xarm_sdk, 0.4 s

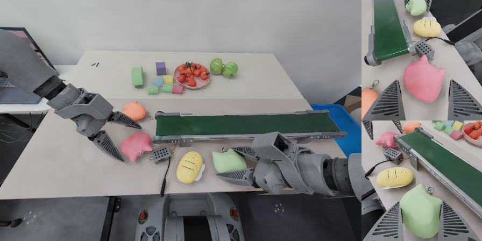R 434 -96 46, 33 41 -85, 78 -62 1, 95. L 509 233 45, -16 -50 -85, -95 30 0, 118. Camera 309 76 488, 55 -4 -84, -2 -100 3
right.set_servo_cartesian([434.2, -95.8, 46.2, 179.4, -31.7, 52.0])
right.set_gripper_position(672)
left.set_servo_cartesian([508.8, 232.9, 44.8, 179.8, -31.8, -107.3])
left.set_gripper_position(835)

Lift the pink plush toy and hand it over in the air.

right.set_servo_cartesian([432.1, -92.9, 37.1, 180.2, -32.0, 51.7])
right.set_gripper_position(627)
left.set_servo_cartesian([508.1, 221.7, 32.5, 180.2, -31.9, -107.6])
left.set_gripper_position(850)
